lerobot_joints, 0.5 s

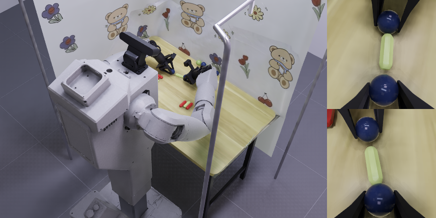R joints -44 -5 50 48 2 -14 59, 680 156 17, 0 72 -69, 100 -1 0, 34. L joints 26 35 -25 -69 -3 13 69, 659 256 22, 20 -65 -73, -96 -29 0, 34. Torso joints -326. Base. Camera -739 -857 1808, 49 41 -77, 64 -76 0
{"right_j1.pos": -44.3, "right_j2.pos": -4.7, "right_j3.pos": 50.1, "right_j4.pos": 47.9, "right_j5.pos": 2.0, "right_j6.pos": -13.5, "right_j7.pos": 59.1, "right_grip.pos": 38, "left_j1.pos": 25.8, "left_j2.pos": 35.2, "left_j3.pos": -25.2, "left_j4.pos": -69.1, "left_j5.pos": -2.6, "left_j6.pos": 13.2, "left_j7.pos": 69.0, "left_grip.pos": 38, "t1.pos": -325.8, "forward.pos": 0.0, "left.pos": 0.0, "turn_left.pos": 0.0}

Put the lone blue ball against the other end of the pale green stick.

{"right_j1.pos": -44.4, "right_j2.pos": -4.7, "right_j3.pos": 50.1, "right_j4.pos": 47.7, "right_j5.pos": 1.9, "right_j6.pos": -13.4, "right_j7.pos": 59.1, "right_grip.pos": 26, "left_j1.pos": 25.9, "left_j2.pos": 34.5, "left_j3.pos": -25.6, "left_j4.pos": -69.3, "left_j5.pos": -3.0, "left_j6.pos": 14.1, "left_j7.pos": 68.7, "left_grip.pos": 26, "t1.pos": -325.8, "forward.pos": 0.0, "left.pos": 0.0, "turn_left.pos": 0.0}
